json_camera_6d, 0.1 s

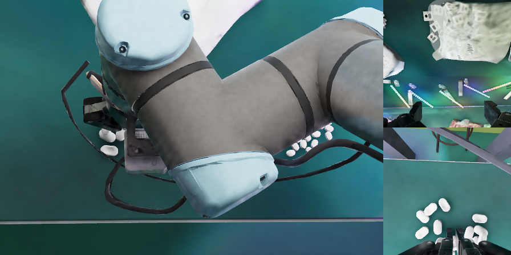R -63 -1 802, -9 26 96, -100 2 -10, 8. L -352 -175 403, -8 -22 97, -100 -2 -8, 87. Camera 790, 9 -26 -96
{"right": {"position": [-0.063, -0.001, 0.802], "rotation": [0.048, 0.964, -0.261, -0.995, 0.023, -0.097], "gripper": 0.008}, "left": {"position": [-0.352, -0.175, 0.403], "rotation": [-0.033, 0.976, 0.215, -0.996, -0.015, -0.083], "gripper": 0.087}}

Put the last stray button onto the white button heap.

{"right": {"position": [-0.061, -0.003, 0.787], "rotation": [0.046, 0.964, -0.262, -0.995, 0.022, -0.096], "gripper": 0.000}, "left": {"position": [-0.352, -0.175, 0.403], "rotation": [-0.033, 0.976, 0.215, -0.996, -0.015, -0.083], "gripper": 0.087}}
